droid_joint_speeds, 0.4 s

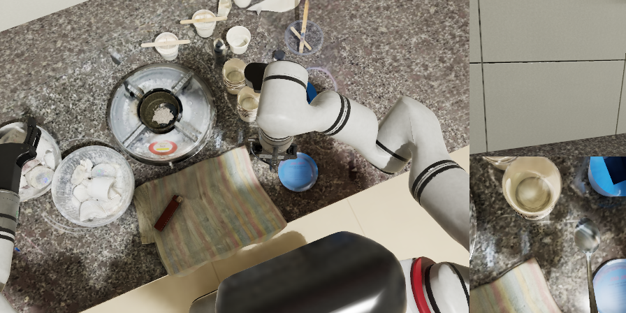R joints 62 114 -97 -87 -137 -123 264, 298 -99 110, -2 -3 -100, -46 -89 4, 9. L joints -11 -119 48 86 111 57 -120, 515 330 198, 93 -26 -27, -26 -97 3, 63. Camera 128 54 954, 23 -10 -97, -39 -92 0

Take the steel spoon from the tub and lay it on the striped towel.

[0.26, 0.44, -0.44, -0.03, -0.34, 0.06, 0.81, 1.00, 0.00, 0.00, 0.00, 0.00, 0.00, 0.00, 0.00, 0.00]
